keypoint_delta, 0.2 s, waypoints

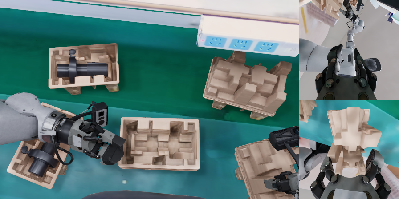R 339 810 62, -4 99 16, 97 0 25, 108. L -70 724 120, 95 -7 -32, 12 -82 55, 32. Camera 1042, 0 95 31, 100 0 0

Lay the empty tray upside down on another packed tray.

R501506498512502500499497496 L500500500501496502500503497
